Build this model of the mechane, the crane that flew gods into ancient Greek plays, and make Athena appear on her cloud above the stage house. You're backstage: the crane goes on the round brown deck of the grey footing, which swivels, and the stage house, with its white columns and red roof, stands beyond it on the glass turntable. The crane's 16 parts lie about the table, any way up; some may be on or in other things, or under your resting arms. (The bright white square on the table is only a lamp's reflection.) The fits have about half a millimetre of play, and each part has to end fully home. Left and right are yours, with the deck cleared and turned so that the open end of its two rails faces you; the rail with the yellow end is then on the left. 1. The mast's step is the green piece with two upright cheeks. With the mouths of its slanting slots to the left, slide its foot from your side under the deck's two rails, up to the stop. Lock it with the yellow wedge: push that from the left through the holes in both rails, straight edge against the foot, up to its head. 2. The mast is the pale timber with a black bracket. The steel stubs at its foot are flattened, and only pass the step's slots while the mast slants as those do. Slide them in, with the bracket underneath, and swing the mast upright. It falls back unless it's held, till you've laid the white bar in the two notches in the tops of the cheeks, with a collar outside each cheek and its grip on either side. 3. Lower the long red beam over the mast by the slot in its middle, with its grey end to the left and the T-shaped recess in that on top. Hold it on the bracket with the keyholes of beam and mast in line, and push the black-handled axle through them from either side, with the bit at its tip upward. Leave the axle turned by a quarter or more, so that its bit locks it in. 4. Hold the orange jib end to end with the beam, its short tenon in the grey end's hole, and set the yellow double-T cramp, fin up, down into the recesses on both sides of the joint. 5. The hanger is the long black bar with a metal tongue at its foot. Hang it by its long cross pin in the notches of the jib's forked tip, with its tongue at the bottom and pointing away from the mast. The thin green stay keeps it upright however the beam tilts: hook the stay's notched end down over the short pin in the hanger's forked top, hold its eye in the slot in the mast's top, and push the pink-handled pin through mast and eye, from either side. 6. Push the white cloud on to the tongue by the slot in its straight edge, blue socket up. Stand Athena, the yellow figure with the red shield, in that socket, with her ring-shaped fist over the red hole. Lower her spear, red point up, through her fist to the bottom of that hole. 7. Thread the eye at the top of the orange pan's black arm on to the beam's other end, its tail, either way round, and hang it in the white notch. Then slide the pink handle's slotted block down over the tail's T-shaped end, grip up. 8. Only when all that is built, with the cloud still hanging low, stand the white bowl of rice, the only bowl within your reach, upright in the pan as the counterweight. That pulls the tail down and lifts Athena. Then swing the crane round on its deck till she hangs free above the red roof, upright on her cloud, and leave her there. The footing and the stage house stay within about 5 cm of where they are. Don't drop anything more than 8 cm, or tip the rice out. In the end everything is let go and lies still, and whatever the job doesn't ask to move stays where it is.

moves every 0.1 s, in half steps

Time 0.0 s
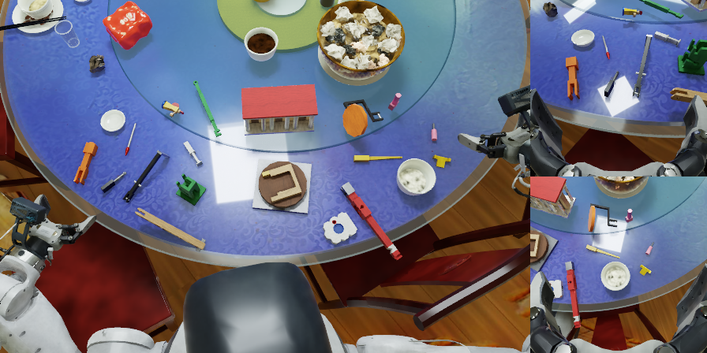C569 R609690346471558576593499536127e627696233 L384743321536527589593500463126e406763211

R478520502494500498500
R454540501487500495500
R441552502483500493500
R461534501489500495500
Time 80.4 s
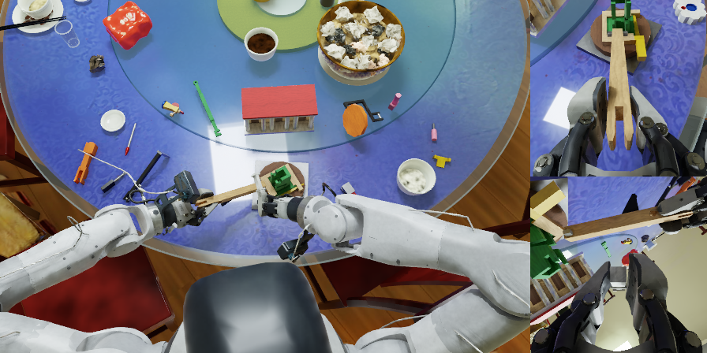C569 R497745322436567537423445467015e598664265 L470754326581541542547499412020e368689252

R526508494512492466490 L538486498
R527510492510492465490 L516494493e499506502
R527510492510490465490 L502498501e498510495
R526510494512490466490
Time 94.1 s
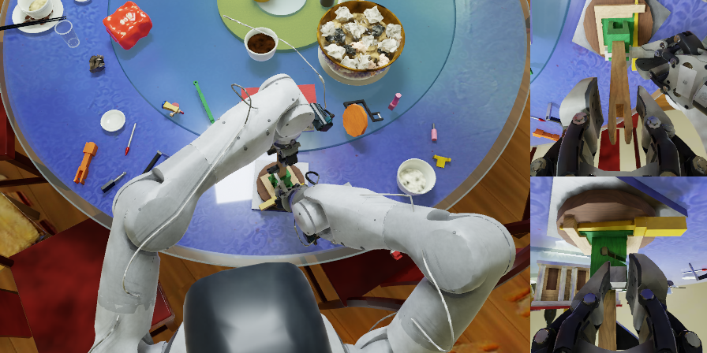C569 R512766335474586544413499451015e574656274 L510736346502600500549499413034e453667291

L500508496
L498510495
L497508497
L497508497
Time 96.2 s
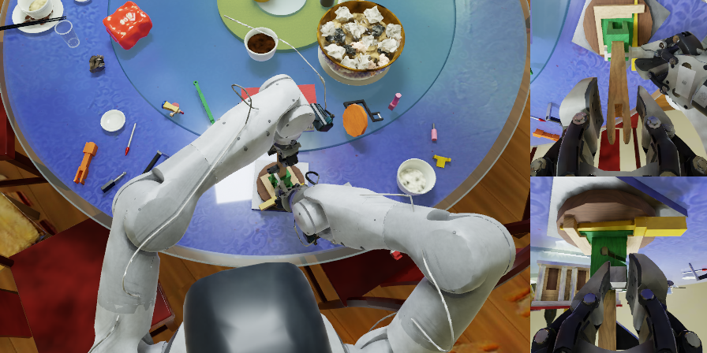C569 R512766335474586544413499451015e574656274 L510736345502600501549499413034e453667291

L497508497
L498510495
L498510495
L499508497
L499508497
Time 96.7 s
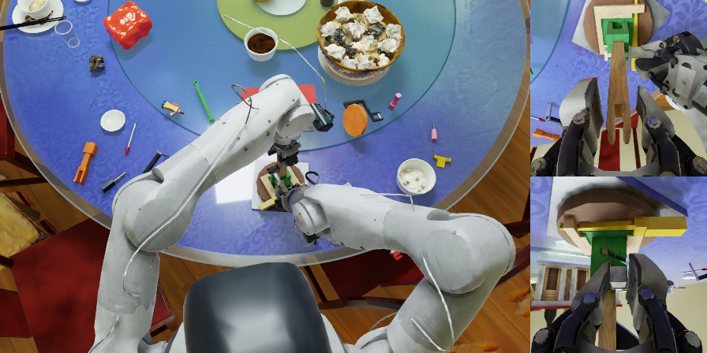C569 R512766335474586544413499451015e574656274 L510736345502600501549499413034e453667291

L499510497
L498510495
L498510495
L498510495
L499508497
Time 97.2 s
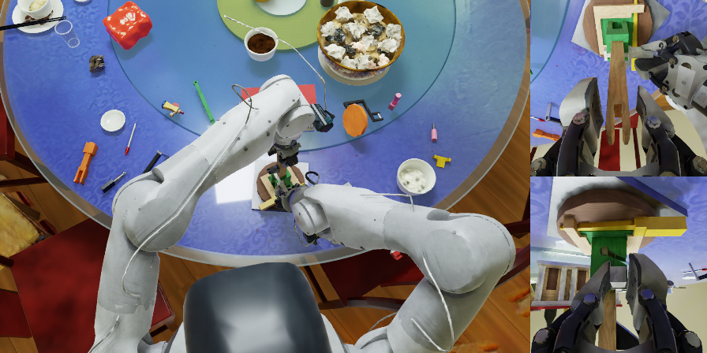C569 R512766335474586544413499451015e574656274 L510736345502600500549499413034e453667291

L499508497
L499508497
L497510497
L498510495
L497494497
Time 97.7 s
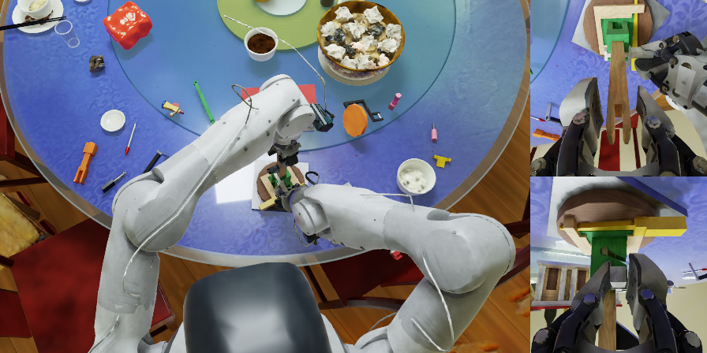C569 R512766335474586544413499451015e574656274 L510736345502600500549499413034e453667291

L498478499
L502468501
L503468499
L501470498501500498500
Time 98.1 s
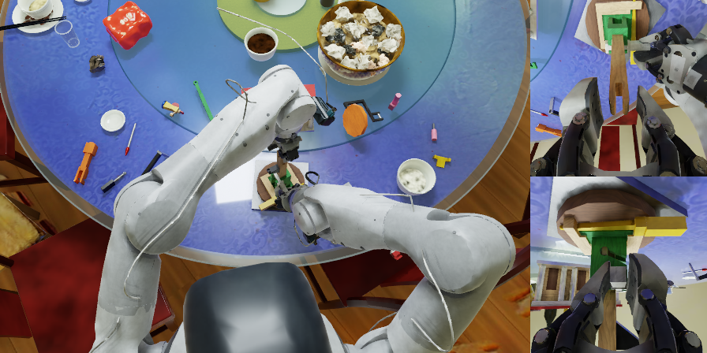C569 R512766335474586544413499451015e574656274 L510728346502600500549499413034e453664290

L497470501
L498470499510492491500
L495470507521482487500
L489470500522480483500
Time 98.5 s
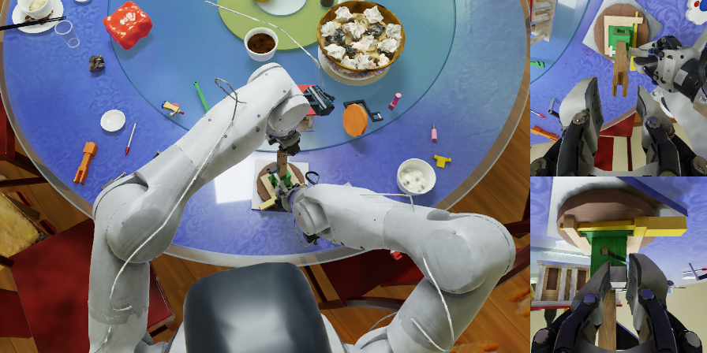C569 R512766335474586544413499451015e574656274 L511720347512599511556503417034e448656285

L492474494522482483500e447438456
R496500498500512500490 L492474493522484483500e451446456
R492500499500524500490 L491474496522482483500
R487500499500526500490 L491474496521482480500
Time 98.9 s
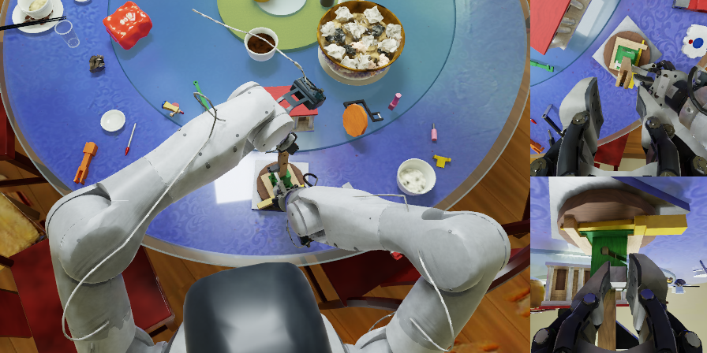C569 R511766334479586546408498462015e572656275 L511712347524592531568507427034e438646277

R487500499500526500490 L494474493521482480500
R487500501500528500490 L495490491510490491500
R487502501501528498490 L497506490
R488502502501526498490 L498512495
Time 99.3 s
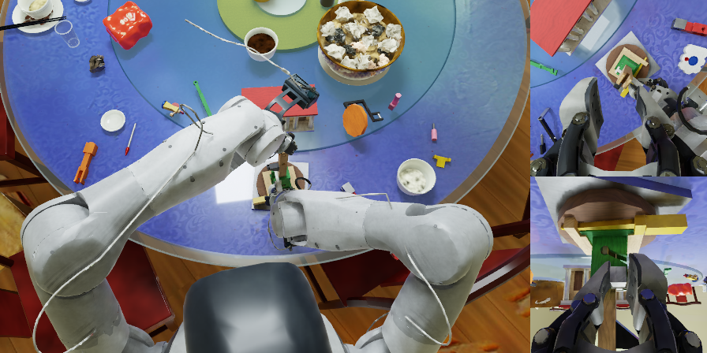C569 R509766335490586550402499482015e567657278 L511709347528587540573507432034e433643273

R488502504500526500490 L500512496
R488502504500528500490e452496502 L500512496
R490502504500528500490e440490495 L499510497
R491500505501526498490 L497510497
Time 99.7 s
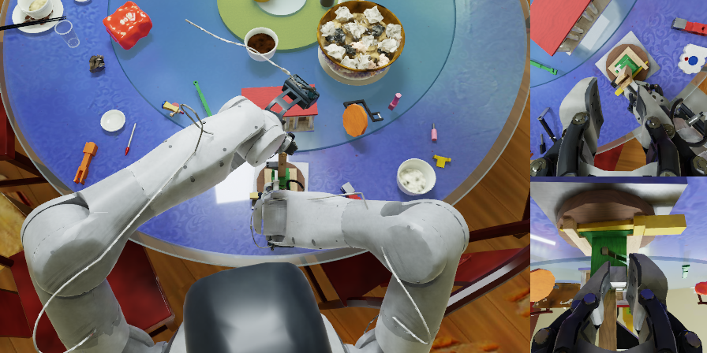C569 R506766335500586550400498503015e558657279 L511709347528587540573507432034e433643273

R491500507501528498490 L499510497
R491500507501528498490 L499512497
R491500507501526498490e438494488 L499512497
R492500510501528498490e437494485 L499512497
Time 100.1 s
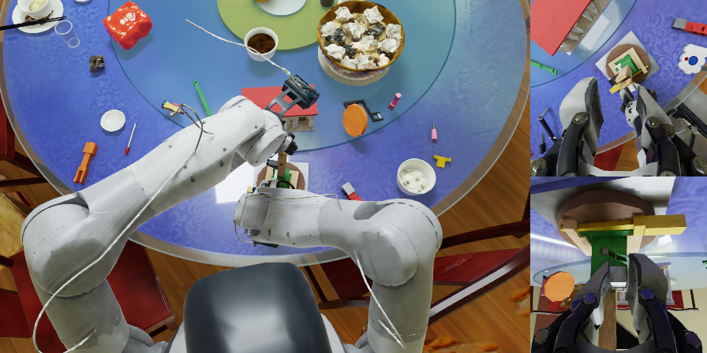C569 R504766336511586549403498524015e548657278 L511709347528587540573507432034e433643273

R494500510503528499490 L499510497
R494500510503528499490 L499510497
R494500510501528498490 L499510497
R494500510501526498490 L499508497
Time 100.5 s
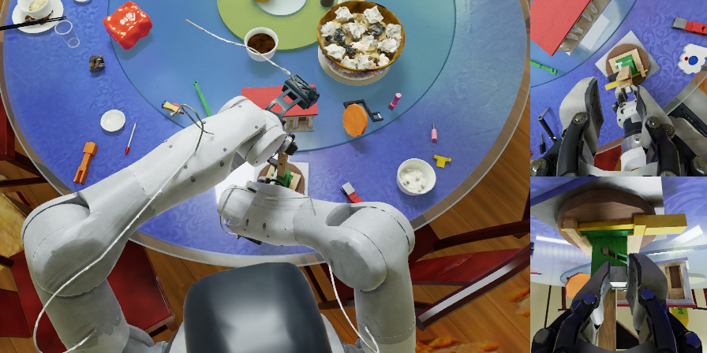C569 R502766337521586546410498544015e539659277 L511709347528588540573507432034e433643273

R495500511500526500490 L497508497
R495500511500528500490e479522515 L499508497
R495500513501528498490e483528521 L499508497
R497502507501516498490 L498508499
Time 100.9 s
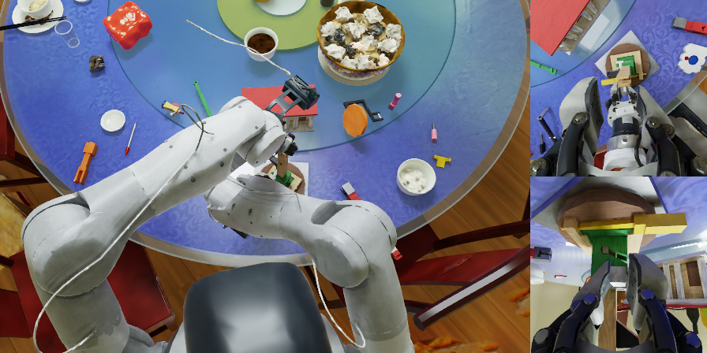C569 R501766339529586541420498560015e534663279 L511709347528588539573508432034e433643273

R499502508501516498490 L498508499
R498502510500524500490e489526517 L499508497
R499502508500516500490e506526526 L499508497
R499504508500516500490 L498508499
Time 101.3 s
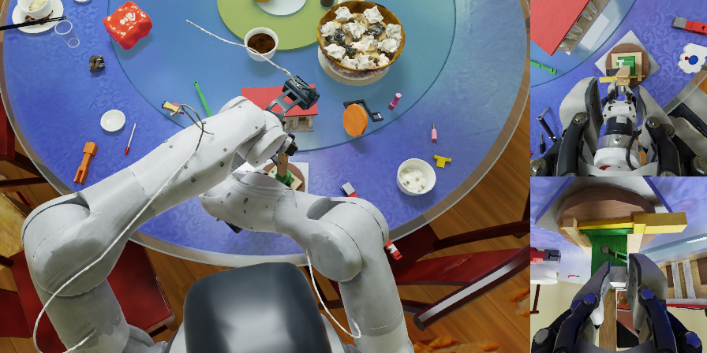C569 R500765341535586537429498570015e532666281 L511709347528588539573507432034e433643273

R498502510500524500490 L498508499
R499502508500516500490e493522512 L498508499
R500502504e509514515 L498508499
R502504501 L498508499
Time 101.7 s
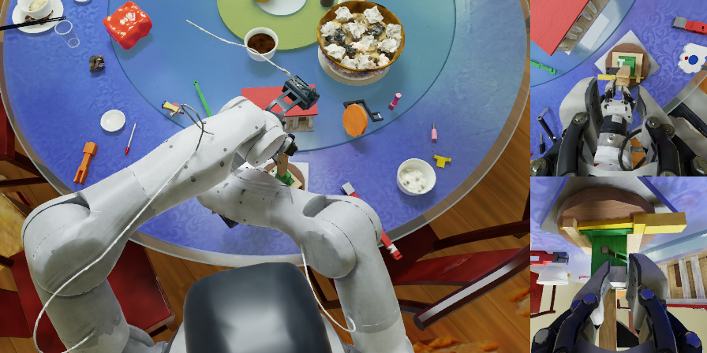C569 R500766341538586534435498576015e530669283 L511709347528588539573507432034e433643273

L498506499
L498504499
hold
R502502501500500500516
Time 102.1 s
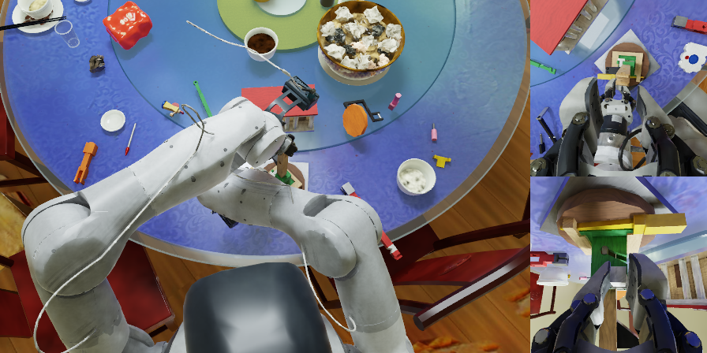C569 R500766341537586534435498576015e531669283 L511710347527588539573507432034e433643273

R502502501501500498516
R502502501501500498513
hold
hold
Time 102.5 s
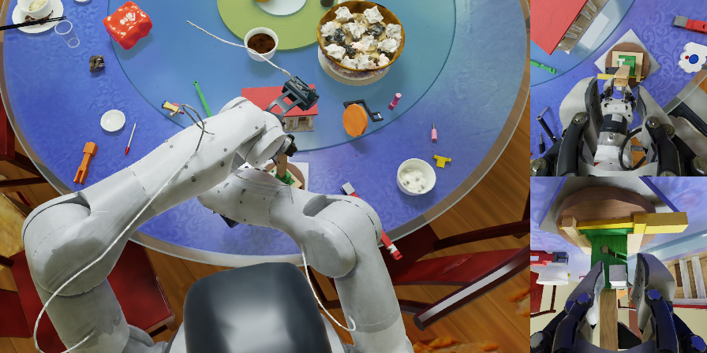C569 R500766342538586535435498576028e531669283 L511710347527588539573507432034e433643273

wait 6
R492482493
R485462485
R478450485e514486497
R478452485e520492504
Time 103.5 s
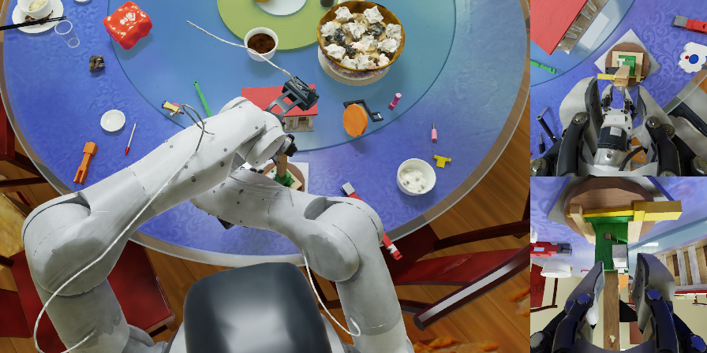C569 R498759339539585535435498576028e532666281 L511710347527588539573507432034e433643273

R501470466501512513500
R527480450502524522500
R546478445504528523500e579456487
R546480445504528521500e580462485
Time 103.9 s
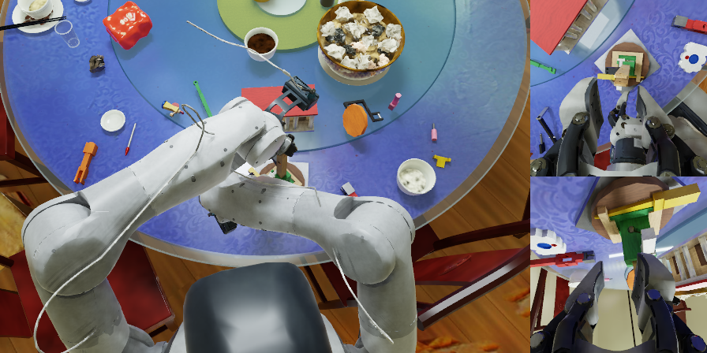C569 R503755330532590531451488586028e543660279 L511710347527588539573507432034e433643273

R542484444502528522518
R543484448502526522518
R545486458504526523511
R546490462504528523500
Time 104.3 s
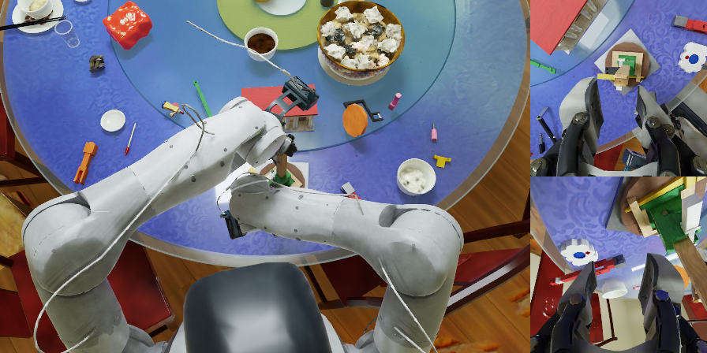C569 R511752320522594527473479594044e558653274 L511710347527588539573507432034e433643273

R547496470502530522500
R546500478502528522500
R544502481504528523500
R544502481504530523500
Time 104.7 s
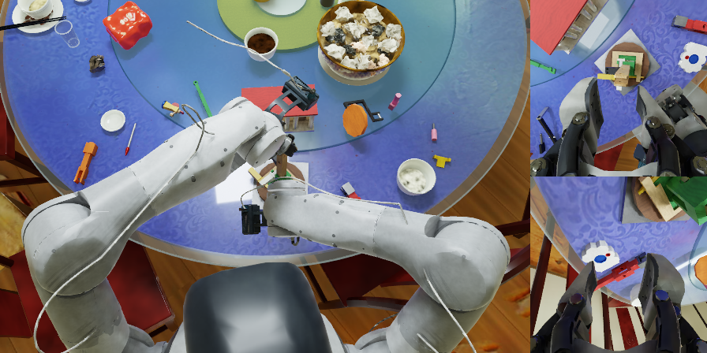C569 R520752316511596525498475597044e573652269 L511710347527588539573507432034e433643273

R545504484502530522500
R546506488502528522500
R546508493504528523500
R545510495504530523500
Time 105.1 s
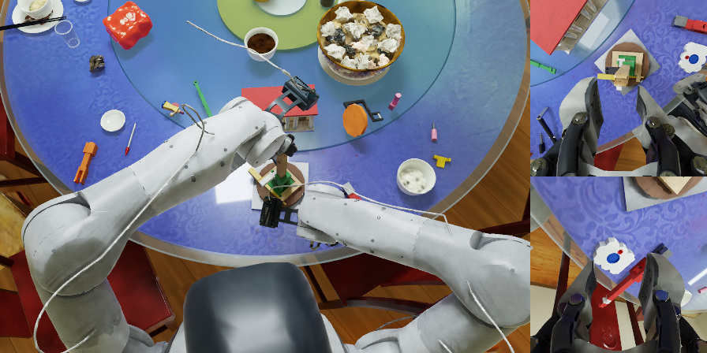C569 R529754314501597526524474594044e587654263 L511710347527588539573507432034e433643273

R545510497504530523500
R544512499503528525500
R544514503503528525500
R543516505502530522500
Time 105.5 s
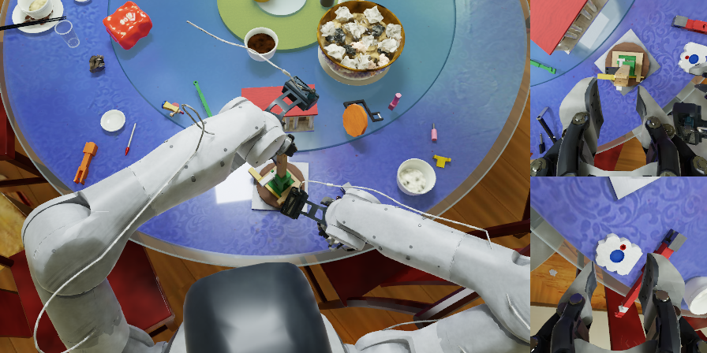C569 R538756315490595529547479585044e601660256 L511710347527588539573507432034e433643273

R542518513502530522500
R544522520503530525500
R544526529503530525500
R542530535504530523500
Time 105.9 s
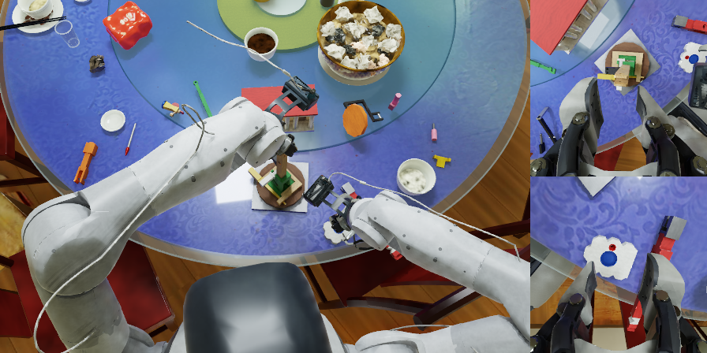C569 R547761320481592535568487572044e612669251 L511710347527588539573507432034e433643273

R543530542504530523500
R544532540501530524500
R547536534501524520500
R542534524501516513500
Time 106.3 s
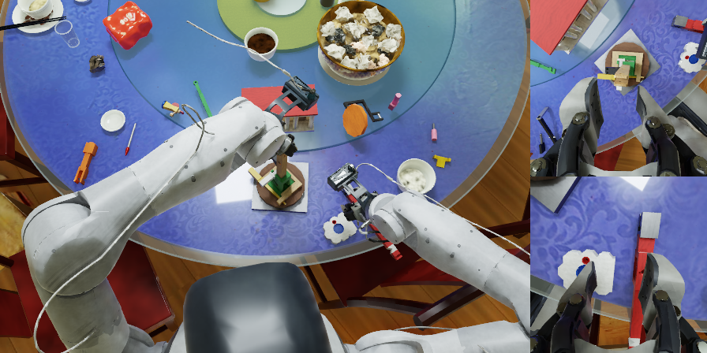C569 R556767328475588540581496559044e618678248 L511710347527588539573507432034e433643273

R535530514501512509500
R525522512501510507500
R519518506500506504500
R516518502
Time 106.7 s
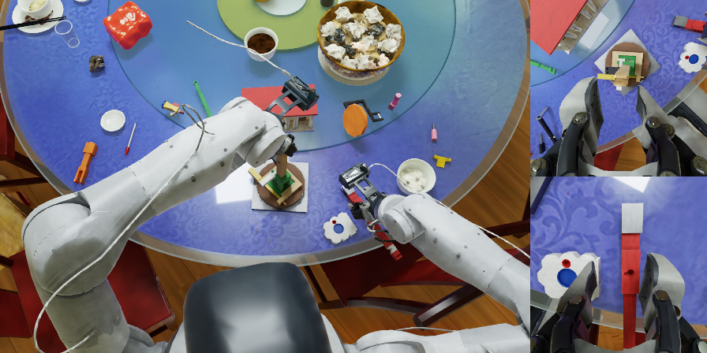C569 R561772330474587542584499554044e621683247 L511710347527588539573507432034e433643273

R513514501
R511512500
R511510500
R510508502
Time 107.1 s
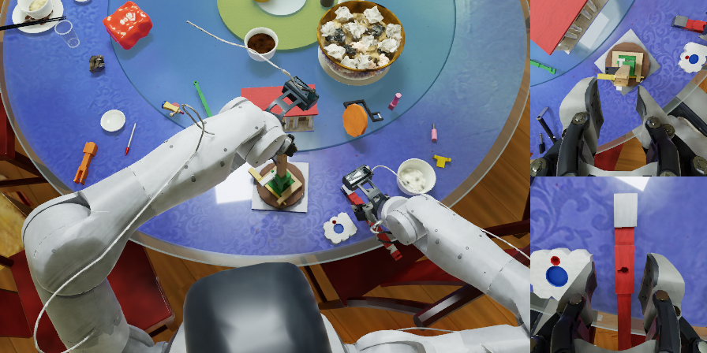C569 R563775330474587542584500554044e621684246 L511710347527588539573507432034e433643273

R509506504
R508508501
R504504502
hold
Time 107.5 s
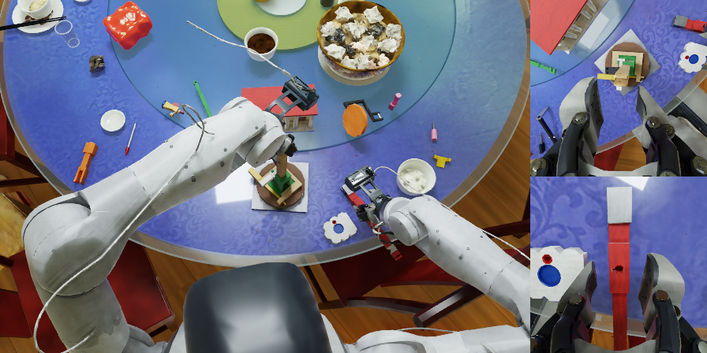C569 R565776330474587542584500554044e622685246 L511710347527588539573507432034e433643273

hold
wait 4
R496514509
R492526514
R494530510501500498500
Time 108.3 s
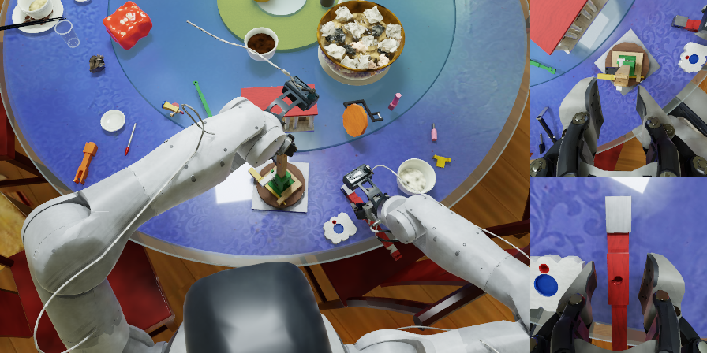C569 R564779332473586543584499554044e621685249 L511710347527588539573507432034e433643273

R495520507
R496516505
R497516507
R496516505
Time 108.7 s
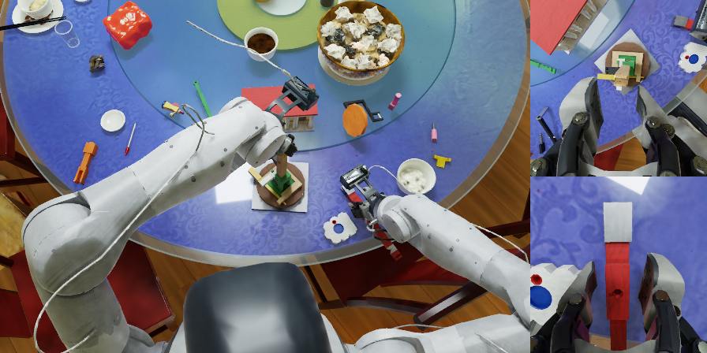C569 R563782333474586543584499554044e620686253 L511710347527588539573507432034e433643273

R497514503
R497512503
R498514506
R498512506
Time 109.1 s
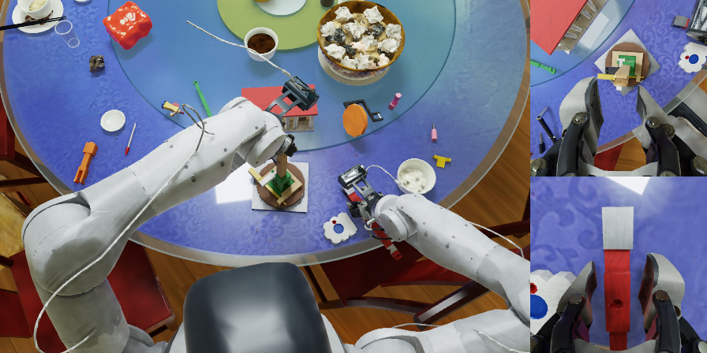C569 R562784335474586543584499554044e619686255 L511710347527588539573507432034e433643273

R499508502498500499460
R498502499500500500460
R499502497500500500469
R499502497500500500477
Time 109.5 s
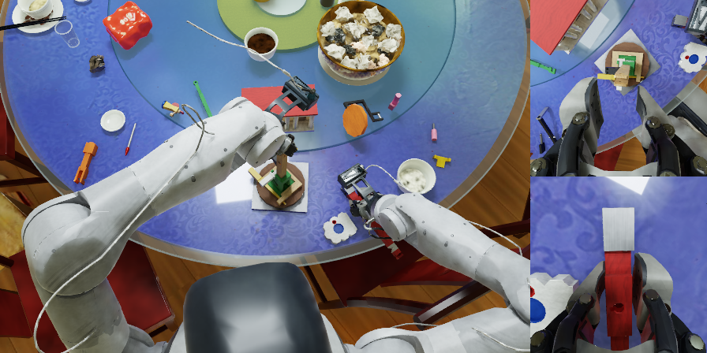C569 R562785335474586543584499554024e619686256 L511710347527588539573507432034e433643273

R499502497498500499477
R499502497498500499477
hold
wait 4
R501478498
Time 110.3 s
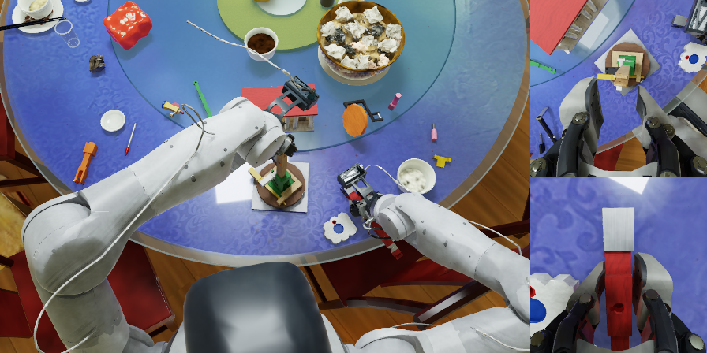C569 R562785335474587542584499554024e619686256 L511710347527588539573507432034e433643273

R501456498
R498438506
R498438506
R490468535
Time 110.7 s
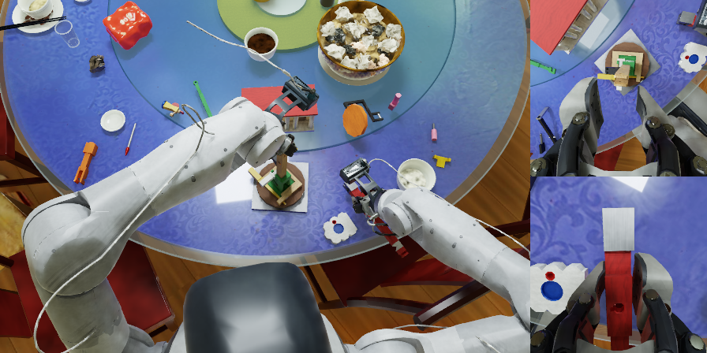C569 R562775335474587542584499554024e619683253 L511710347527588539573507432034e433643273

R483496562504502502490
R485510557
R486512555503504499490
R485512559
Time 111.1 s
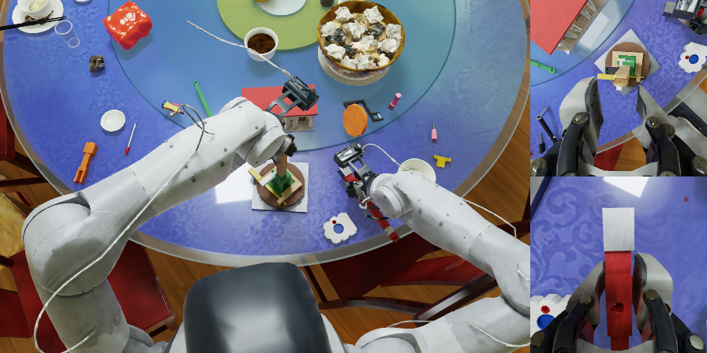C569 R558777347475586544586499552024e613682263 L511710347527588539573507432034e433643273

R485510557
R493506534
R493504527502502501490
R492504529
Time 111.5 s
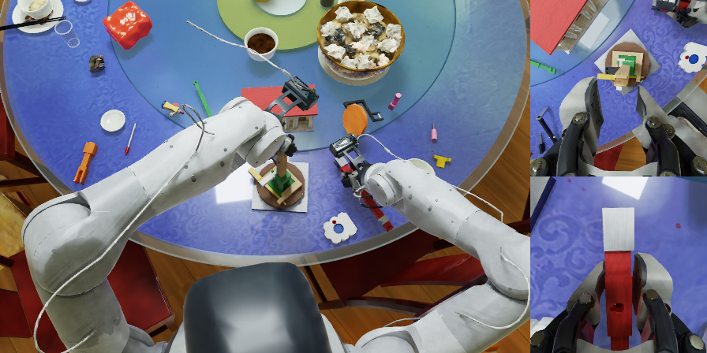C569 R556779354475586544586499551024e609682270 L511710347527588539573507432034e433643273

R492502529
R495502524
R495500522502502501490
R497500518
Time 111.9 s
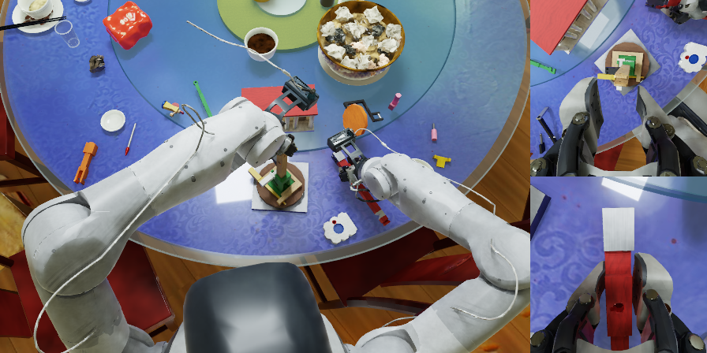C569 R555779358475586544587499550024e607683273 L511710347527588539573507432034e433643273

R497500518
R495500517
R495498517
R497498514
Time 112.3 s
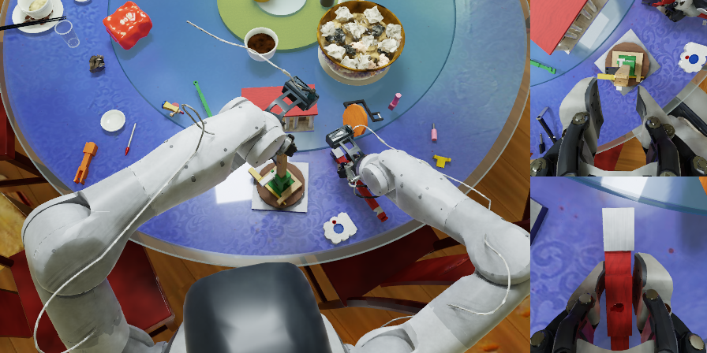C569 R555780360476586544587499550024e605683275 L511710347527588539573507432034e433643273

R499496508
R498496504
R498496504
R499496502
R499496502
R500496504
R500496504
R501496503
R499496502
R499496502
R499496502
R499496502
R499496502
R499496502
hold
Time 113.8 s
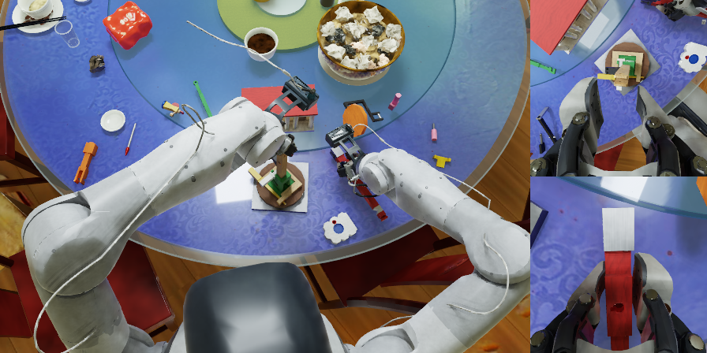C569 R555780361475586545587499550024e605683276 L511710347527588539573507432034e433643273

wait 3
R502506501
R502512501
R500514500
R502514501
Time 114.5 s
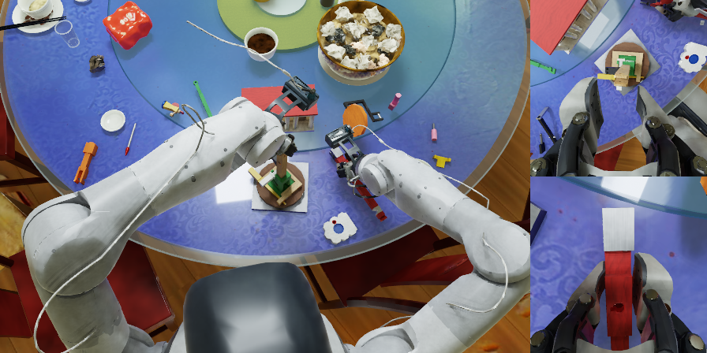C569 R554781361475586545587499550024e605684276 L511710347527588539573507432034e433643273

R502516501
R502514501
R502514501
R502516501
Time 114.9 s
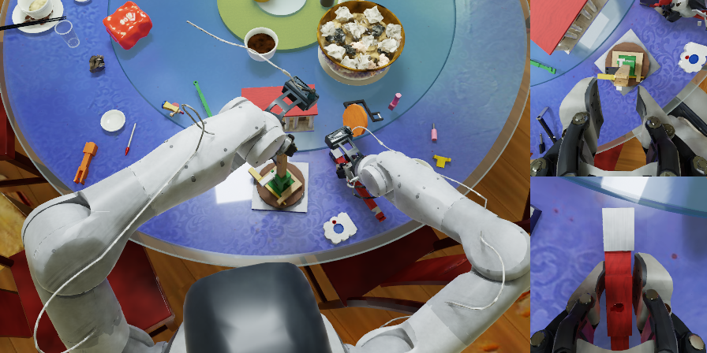C569 R554783361475586545587499550024e605685277 L511710347527588539573507432034e433643273

R503516499
R503510499
R502504501
hold
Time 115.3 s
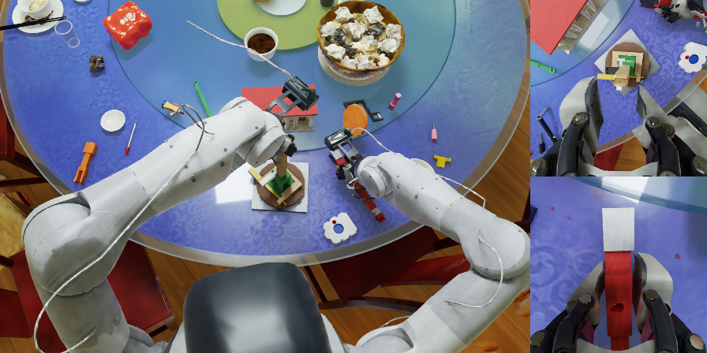C569 R554785361475586545587499550024e604686277 L511710347527588539573507432034e433643273

hold
R500502500498502499516
R500502500498502499516
R501502498500500500514
hold
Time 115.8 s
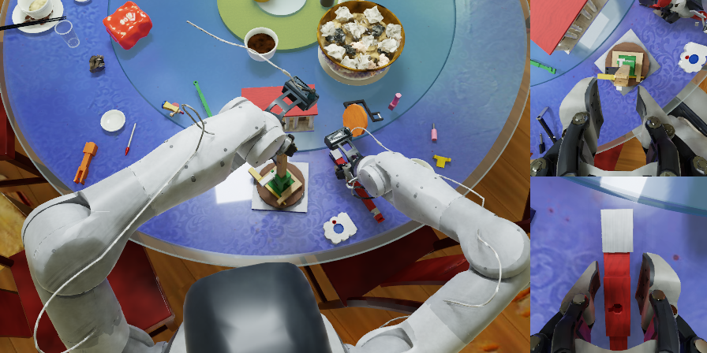C569 R555785362476586545587499549038e604686277 L511710347527588539573507432034e433643273

hold
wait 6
R502488494 L473514498
R507476488 L447528498
R508470486 L432534498497498501500
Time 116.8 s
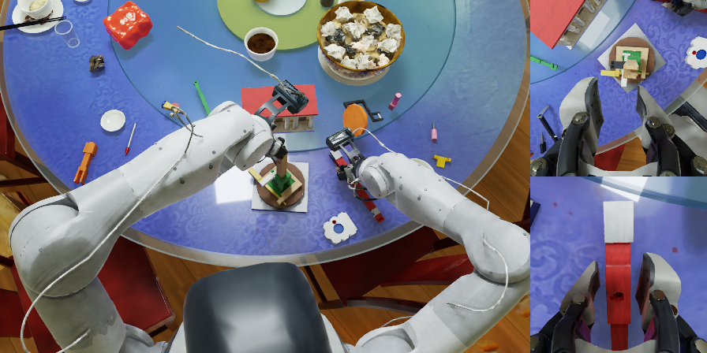C569 R555782359476586545587499550038e606684275 L504714346527588539573507432034e428643273

R506480492 L454522496
R506480492 L453522498e455512503
R507476488 L444528499498502499500e445516503
R507470488 L437536496
